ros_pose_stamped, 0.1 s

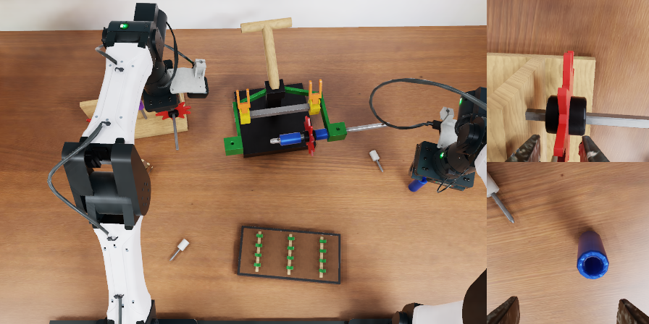R 308 -312 107, 16 3 -99, -25 -97 -7, 50. L 477 217 108, 9 -5 -99, -98 -16 -8, 20. Camera 25 41 881, 37 2 -93, 0 -100 -2
right_pose: {position: {x: 0.3079, y: -0.3124, z: 0.1069}, orientation: {x: -0.988, y: 0.129, z: -0.079, w: 0.025}}
right_gripper: {position: 0.0505}
left_pose: {position: {x: 0.4765, y: 0.2174, z: 0.1083}, orientation: {x: -0.759, y: 0.649, z: -0.053, w: 0.009}}
left_gripper: {position: 0.0204}

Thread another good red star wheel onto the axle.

right_pose: {position: {x: 0.3070, y: -0.3256, z: 0.1030}, orientation: {x: -0.989, y: 0.131, z: -0.071, w: -0.004}}
left_pose: {position: {x: 0.4741, y: 0.2170, z: 0.1012}, orientation: {x: -0.760, y: 0.648, z: -0.052, w: 0.013}}
left_gripper: {position: 0.0197}
